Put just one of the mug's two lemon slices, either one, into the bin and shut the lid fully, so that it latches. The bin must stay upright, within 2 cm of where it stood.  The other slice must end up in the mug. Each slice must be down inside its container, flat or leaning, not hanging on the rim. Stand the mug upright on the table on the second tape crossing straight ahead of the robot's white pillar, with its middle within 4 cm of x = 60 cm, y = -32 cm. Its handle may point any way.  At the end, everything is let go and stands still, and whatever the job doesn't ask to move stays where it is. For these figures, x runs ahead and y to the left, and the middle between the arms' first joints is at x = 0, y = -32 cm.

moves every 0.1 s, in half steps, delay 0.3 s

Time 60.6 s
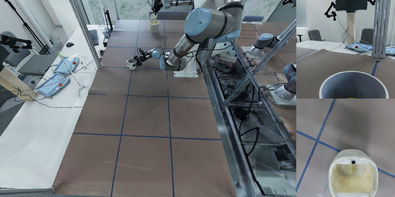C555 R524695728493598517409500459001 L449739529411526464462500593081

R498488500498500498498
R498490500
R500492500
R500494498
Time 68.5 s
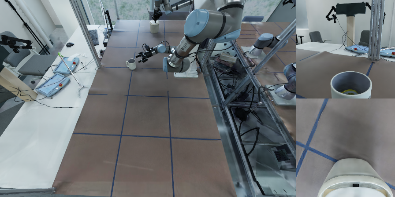C555 R524719726493599516409500459001 L464730535410526464463500593088

R500506500
R500504500
hold
hold
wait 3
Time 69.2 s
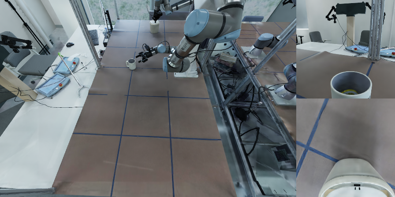C555 R524720726493599516409500460001 L464730535410526464463500593088

R498502498
R498504498
R498504500
R500504500
R500504500
R500504500
R500504500
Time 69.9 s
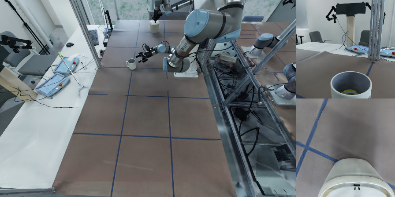C555 R524720726493599516409500460001 L464730535410526464463500593088

R500504500
R500504500
R500504500
R500504500
R500504500
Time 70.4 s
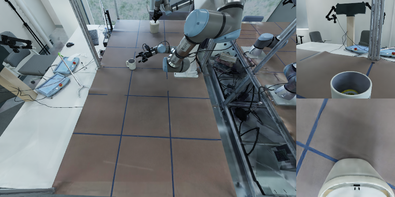C555 R524720726493599516409500459001 L464730535410526464463500593088

R500504500
R500504500
R500504500
R500504500
R500492500
R500482500
R500470500500500500519
R500458498500500500520
R500454498500500500540
R500450498500500500540
R500450500500500500540
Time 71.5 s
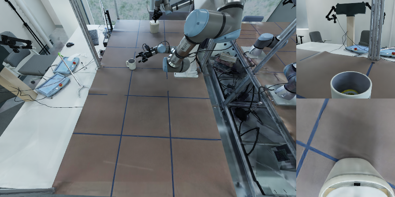C555 R524719726493599516409500459001 L464730535410526464463500593088

R500450500500500500540
R500450500500500500540
R500450498500500500540
R500460498500500502536
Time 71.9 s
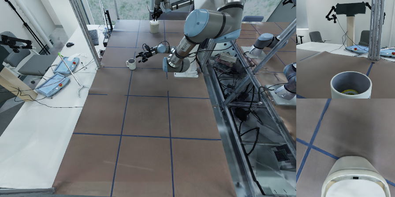C555 R524712726493598516409500459042 L464730535410526464463500593088

R498472498500500502528
R498482498500500502516
R500490498500500500507
R500494498
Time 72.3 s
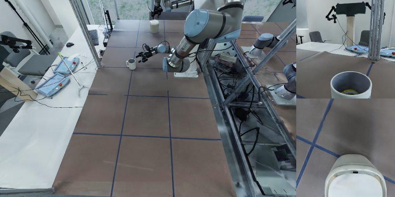C555 R524708726493598516409501459075 L464730535410526464463500593088

R500496498
hold
hold
hold
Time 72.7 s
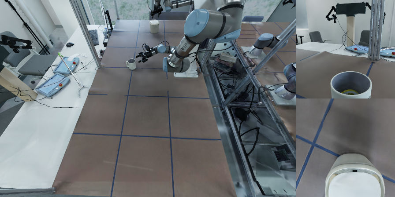C555 R524706726493598516409500460087 L464730535410526464463500593088

hold
hold
hold
hold
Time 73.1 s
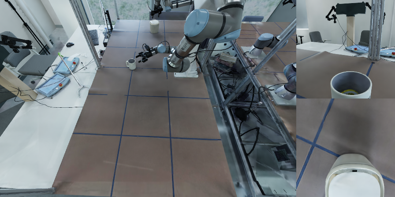C555 R524706726493598516409500459087 L464730535410526464463500593088

hold
hold
hold
hold
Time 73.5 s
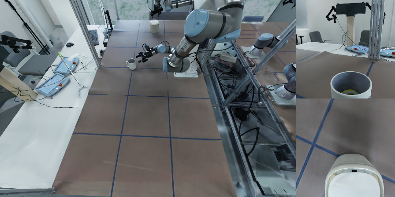C555 R524706726493598516409500459087 L464730535410526464463500593088

hold
hold
hold
hold
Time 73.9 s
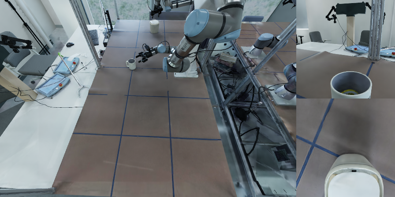C555 R524706726493598516409500459087 L464730535410526464463500593088

hold
hold
hold
hold
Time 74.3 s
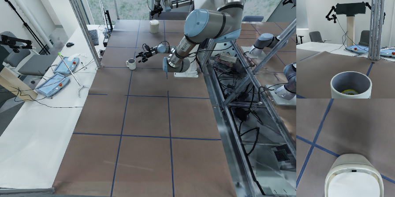C555 R524706726493598516409500459087 L464730535410526464463500593088

done
